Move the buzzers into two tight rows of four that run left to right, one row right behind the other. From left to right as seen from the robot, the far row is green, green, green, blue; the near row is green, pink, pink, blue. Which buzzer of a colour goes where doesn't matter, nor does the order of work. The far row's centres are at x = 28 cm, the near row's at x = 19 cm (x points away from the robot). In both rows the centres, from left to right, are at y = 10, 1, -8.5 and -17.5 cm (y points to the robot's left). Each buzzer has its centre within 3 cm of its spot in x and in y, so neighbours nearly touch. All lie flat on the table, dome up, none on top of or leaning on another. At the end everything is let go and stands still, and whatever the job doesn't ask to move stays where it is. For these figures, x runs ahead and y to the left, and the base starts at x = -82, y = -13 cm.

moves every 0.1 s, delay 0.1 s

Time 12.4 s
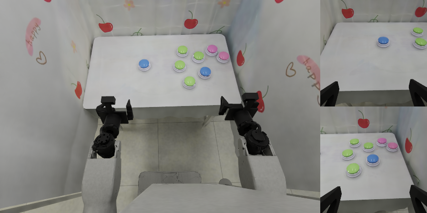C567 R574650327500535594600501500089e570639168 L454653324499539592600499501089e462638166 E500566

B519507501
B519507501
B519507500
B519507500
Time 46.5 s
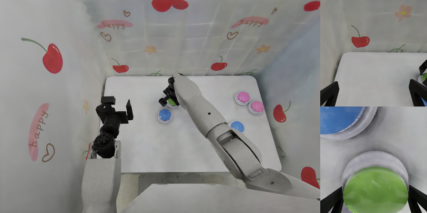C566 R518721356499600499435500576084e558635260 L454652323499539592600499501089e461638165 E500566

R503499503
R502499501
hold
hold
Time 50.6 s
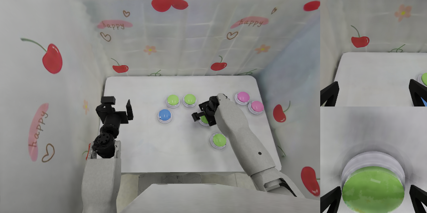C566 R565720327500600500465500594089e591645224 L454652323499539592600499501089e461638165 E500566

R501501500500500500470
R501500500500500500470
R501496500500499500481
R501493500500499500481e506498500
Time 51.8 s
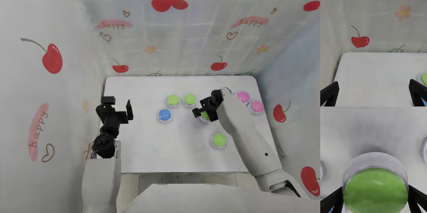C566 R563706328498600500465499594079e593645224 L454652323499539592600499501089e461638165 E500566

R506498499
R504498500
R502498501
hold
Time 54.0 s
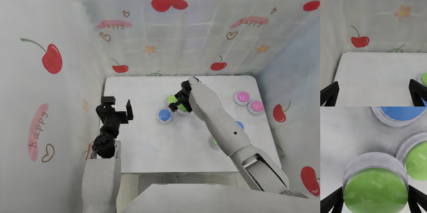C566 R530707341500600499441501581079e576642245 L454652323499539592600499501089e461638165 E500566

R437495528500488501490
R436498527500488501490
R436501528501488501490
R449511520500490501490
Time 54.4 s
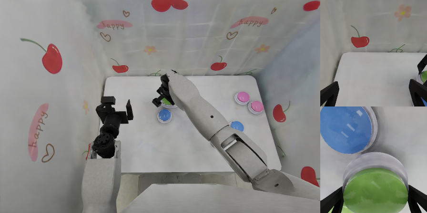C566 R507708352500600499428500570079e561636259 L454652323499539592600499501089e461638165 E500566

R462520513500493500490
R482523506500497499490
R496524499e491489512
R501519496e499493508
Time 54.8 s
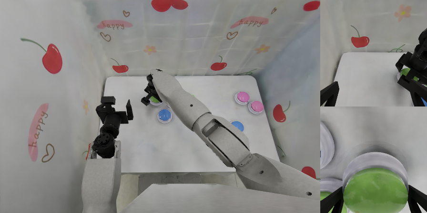C566 R492715357498600500423499563079e548629268 L454652323499539592600499501089e461638165 E500566

R503512500
R503505504
R499502503
R498500500500500500514
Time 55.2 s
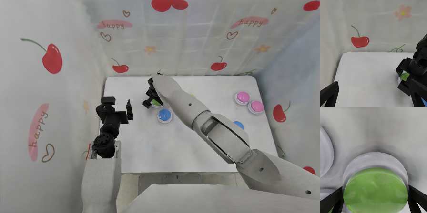C566 R494721356500600499423500564079e548627270 L454652323499539592600499501089e461638165 E500566

R498500499500500500512
R498500498500500500510
R498500498e503498503
R497500498e503497503
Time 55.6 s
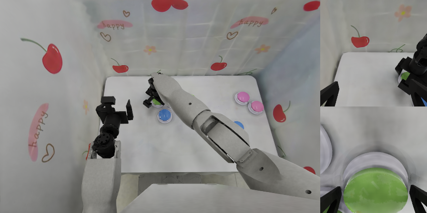C566 R494721356500600500423500564089e548627271 L454652323499539592600499501089e461638165 E500566

hold
hold
hold
hold
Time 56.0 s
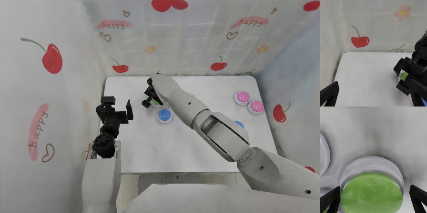C566 R493720356499600500423500563089e548627271 L454652323499539592600499501089e461638165 E500566

hold
hold
hold
hold
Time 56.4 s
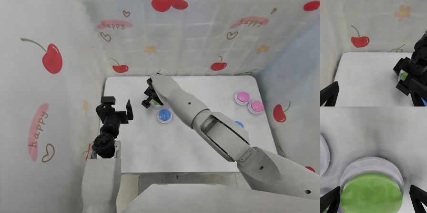C566 R493720356499600500423500563089e548627271 L454652323499539592600499501089e461638165 E500566

R501481500
R501463499
R509461481
R518469461
R527490441e554531453
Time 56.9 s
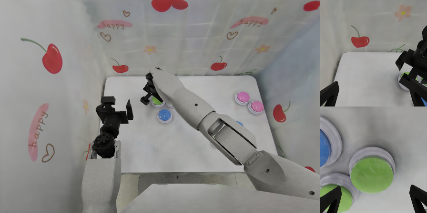C566 R493706354499600502422498563089e556631267 L454652323499539592600499501089e461638165 E500566

R534508430e554529447
R527518444
R518521464
R508511487
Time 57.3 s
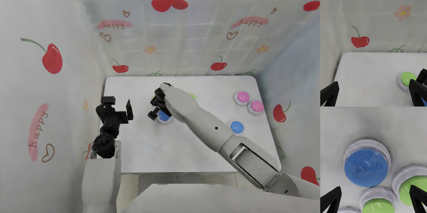C566 R504710333500600499423501564089e573640252 L454652323500539592600499501089e461638165 E500566

R498498499
R497495503
R498496502
R498497501
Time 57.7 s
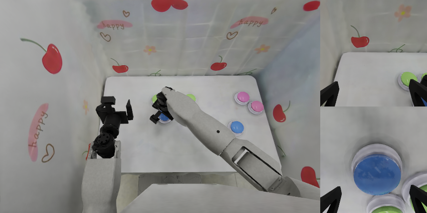C566 R506711331500600499423501564089e574641250 L454652323499539592600499501089e461638165 E500566

R498498500
R499498500
hold
hold
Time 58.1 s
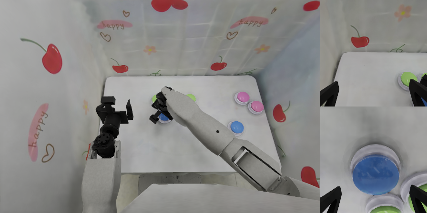C566 R505711331500600500423500564089e574641250 L454652323499539592600499501089e461638165 E500566

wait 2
R500505500
R499510499
R499514499
R499515500
R499514499
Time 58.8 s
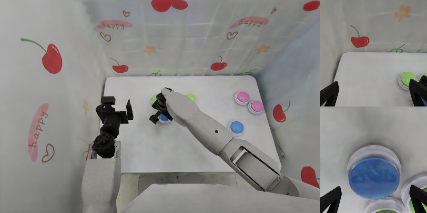C566 R505715332500600500423500564089e573641250 L454652323499539592600499501089e461638165 E500566

R498512500
R499509501
R500507500
R500504500
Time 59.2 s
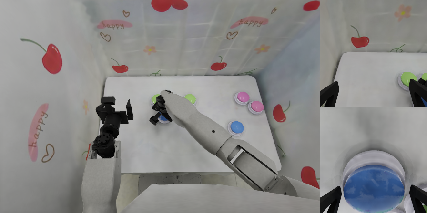C566 R505720332500600500423500564089e571641250 L454652323499539592600499501089e461638165 E500566

R500503499
R499502499499499500470
R499500500499499500470
R499496500500499501481
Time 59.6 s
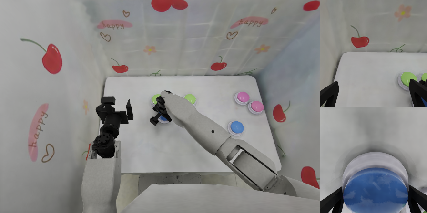C566 R505721332500600499423500564079e571641250 L454652323499539592600499501089e461638165 E500566

R500493499500500501481
R500483499500500500481
R500474499
R501470500
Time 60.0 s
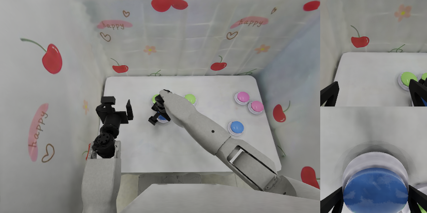C566 R503716331500600499422500563079e571641250 L454652323499539592600499501089e461638165 E500566

R502469501
R503477502
R502485501
R501493500
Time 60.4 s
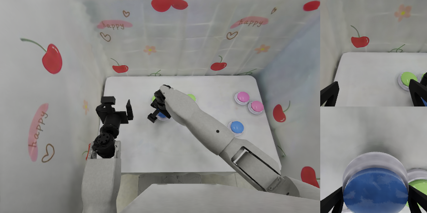C566 R503706331499600500422500563079e573641250 L454652323499539592600499501089e461638165 E500566

R502497500
R502499500
R502499501
R502499501
R502499501
R502499501
hold
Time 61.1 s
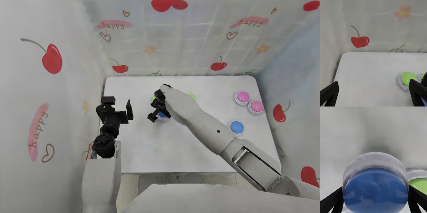C566 R503706331499600500422500563079e574641250 L454652323499539592600499501089e461638165 E500566

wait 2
R517499506500503500490
R533499512500507500490
R554499521500512500490
R564501523500514499490
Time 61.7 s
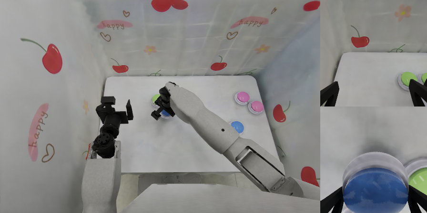C566 R511705335498600499427499568079e578640250 L454652323499539592600499501089e461638165 E500566

R566501522500515499490
R563502521500514499490
R562502521500514500490
R563502522500514500490
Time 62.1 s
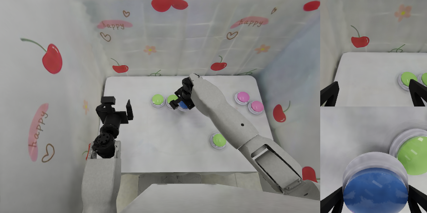C566 R536705345499600500442499582079e588639251 L454652323499539592600499501089e461638165 E500566

R565504522500514499490
R565507522500514499490
R549516518500511499490
R536524514500508499490
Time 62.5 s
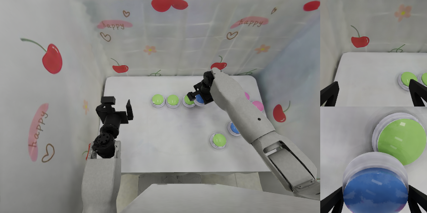C566 R561708354499600500459500591079e595636252 L454652323499539592600499501089e461638165 E500566

R516526506499504500490
R501525500
R492517499
R492511500
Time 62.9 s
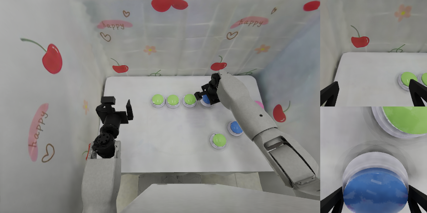C566 R571718356500600499466501594079e595635255 L454652323499539592600499501089e461638165 E500566

R495505501
R498503502
R498502501501499500514
R497501500501499500512
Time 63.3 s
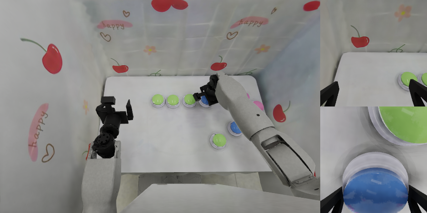C566 R569720356499600499466500594079e594635256 L454652323499539592600499501089e461638165 E500566

R496500499500499500510
R497500499
R497500498
R497500499
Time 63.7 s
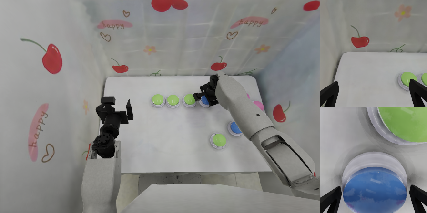C566 R570720357499600500466500594089e594635256 L454652323499539592600499501089e461638165 E500566

R497500499
R498500499
hold
hold
hold
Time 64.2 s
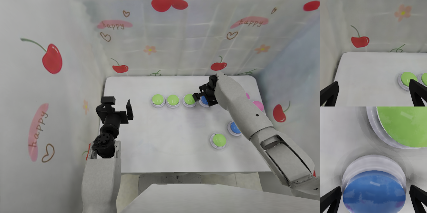C566 R569720356499600500465500594089e594635255 L454652323499539592600499501089e461638165 E500566

R501480500
R502461500
R525460504501505500500
R554469507501510499500
R576486504500513498500
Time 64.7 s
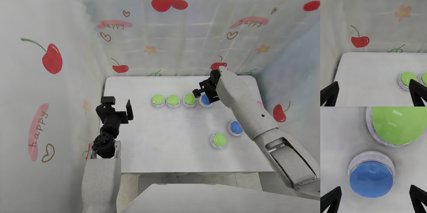C566 R570708357497600500467499594089e597635254 L454652323499539592600499501089e461638165 E500566

R578496501500513499500
R573503499499512499500
R571503499499512499500
R569502502500512500500
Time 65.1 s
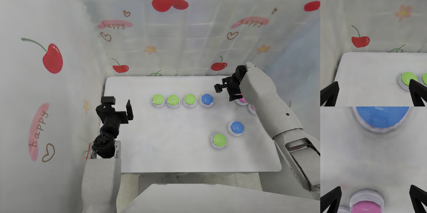C566 R599707359499600500483500599089e608631253 L454652323499539592600499501089e461638165 E500566

R568502503500512500500
R553506503500509499500e505492509
R535510503500506500500e498495510
R513508501
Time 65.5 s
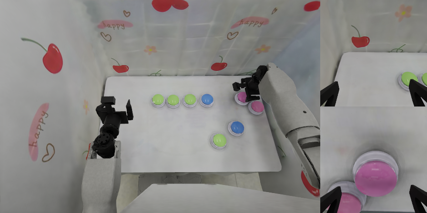C566 R624709359500600500498500600089e613628255 L454652323500539592600499501089e461638165 E500566

R497504501
R495499502
R498499501
R500498501
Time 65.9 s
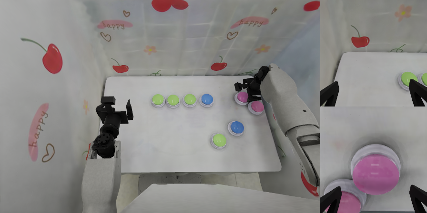C566 R626711359500600499499501600089e612628256 L454652323499539592600499501089e461638165 E500566

R500498501
R500498501
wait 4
R500505501
R501510502
R500514501
R498515501
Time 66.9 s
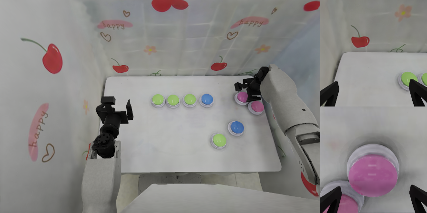C566 R626713360499600500500500600089e612628258 L454652323499539592600499501089e461638165 E500566

R498514500
R498512500
R498509500
R499508500
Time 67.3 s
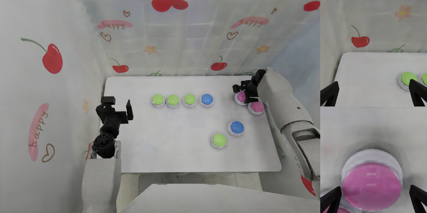C566 R626719361499600500500500600089e609627260 L454652323499539592600499501089e461638165 E500566

R499505500
R499503499
R498501499500499499471
R499501498500499499470
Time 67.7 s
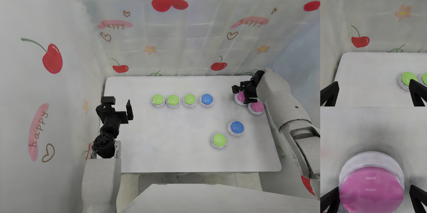C566 R626721361499600500500500600084e608627261 L454652323499539592600499501089e461638165 E500566

R499498498500500500482
R499494499499500500482
R500484499499500500482
R500474499
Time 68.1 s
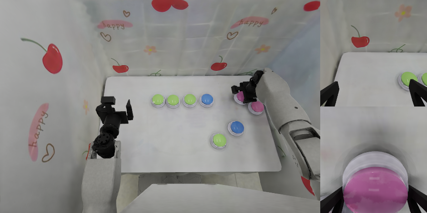C566 R624720360499600499499501600078e609627260 L454652323499539592600499501089e461638165 E500566

R501468501
R506467500
R506477499
R503485499
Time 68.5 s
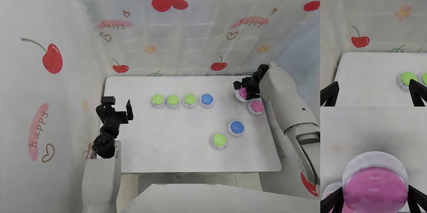C566 R624708361499600500498500600078e612628257 L454652323499539592600499501089e461638165 E500566

R502494498
R501499497
R502499498
R502499498
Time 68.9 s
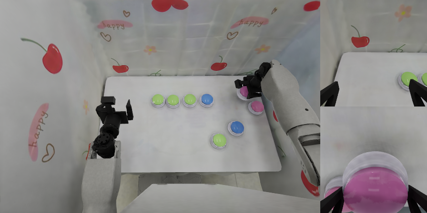C566 R624706361499600500498500600078e613628256 L454652323499539592600499501089e461638165 E500566

R502499498
R502499499
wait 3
R486499495500496500490
R472498490500493500490
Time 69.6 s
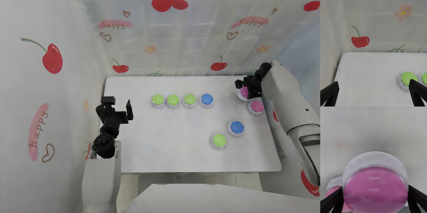C566 R624706361499600500498500600078e613628255 L454652323499539592600499501089e461638165 E500566

R454500484500489500490
R444503478500486500490
R439503476500485500490
R437503477499485500490
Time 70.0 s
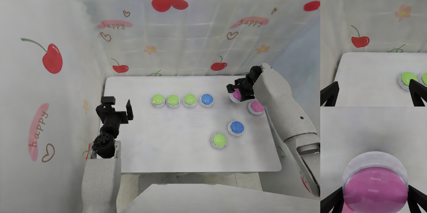C566 R609705355500600501484499599078e613631248 L454652323499539592600499501089e461638165 E500566

R437502478500485500490
R437499481500485501490
R438499480500485501490
R439499480500486501490
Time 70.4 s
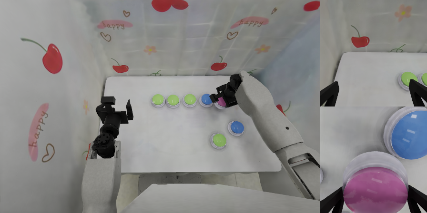C566 R585706346500600500464500593078e609636242 L454652323499539592600499501089e461638165 E500566

R438499480500486501490
R438500479500485501490
R437503479500485501490
R438505480500486501490
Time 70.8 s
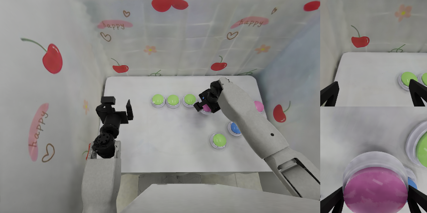C566 R562706338500600500447500585078e603639239 L454652323499539592600499501089e461638165 E500566

R451514485500489501490
R464521489500492501490
R483525494500496500490
R494524498
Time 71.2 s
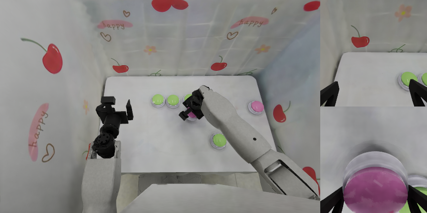C566 R544712332499600499435500576078e596641239 L454652323499539592600499501089e461638165 E500566

R500518501
R499512500
R497505501
R495502502
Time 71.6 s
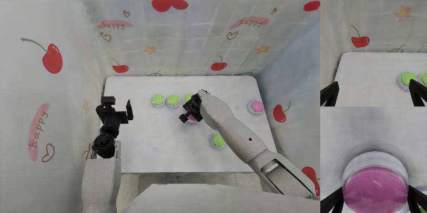C566 R546720332500600499436501577078e594641239 L454652323499539592600499501089e461638165 E500566

R495501501500499501514
R495499501500499501512
R496499501500499500511
R496499501
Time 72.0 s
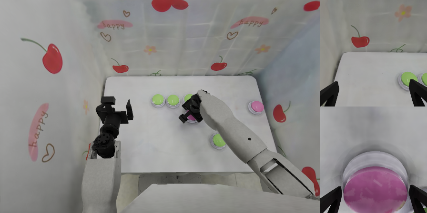C566 R545720332500600499436501576088e594642239 L454652323499539592600499501089e461638165 E500566

R496499501
R497499500
hold
hold
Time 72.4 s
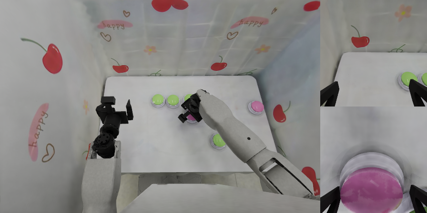C566 R544720332500600499435500576089e594641239 L454652323499539592600499501089e461638165 E500566

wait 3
R501481500
R501464500
R520460495501507501500
R544467490502514500500
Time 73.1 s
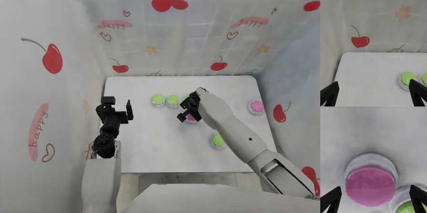C566 R542712332498600499435500576089e596641238 L454652323499539592600499501089e461638165 E500566

R567487479500518499500
R571503471498519498500
R566507469498519499500
R563504472498519499500
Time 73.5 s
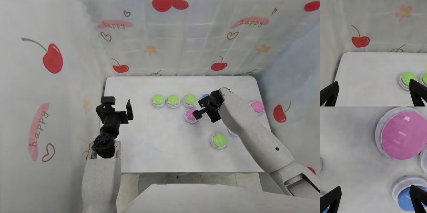C566 R566706326499600500456499590089e608640227 L454652323499539592600499501089e461638165 E500566

R563501475499519500500
R564501476499519499500
R563502476500519499500
R559506475499518499500
